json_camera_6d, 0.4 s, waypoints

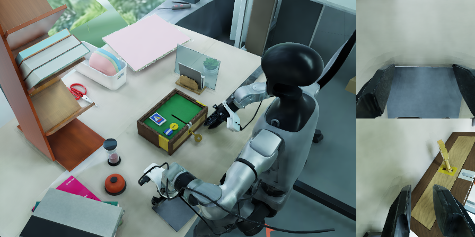R 112 26 1262, -72 62 32, -61 -33 -72, 26. L -48 247 1103, -21 47 85, 70 -54 47, 70. Camera 1012, 0 -65 -76
{"right": {"position": [0.112, 0.026, 1.262], "rotation": [0.343, 0.713, -0.611, -0.608, -0.327, -0.723], "gripper": 0.026}, "left": {"position": [-0.048, 0.247, 1.103], "rotation": [-0.682, -0.697, 0.221, 0.701, -0.537, 0.469], "gripper": 0.070}}

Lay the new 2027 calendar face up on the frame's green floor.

{"right": {"position": [0.112, 0.025, 1.263], "rotation": [0.342, 0.713, -0.612, -0.607, -0.330, -0.723], "gripper": 0.026}, "left": {"position": [-0.024, 0.264, 1.092], "rotation": [-0.680, -0.694, 0.237, 0.708, -0.538, 0.457], "gripper": 0.070}}
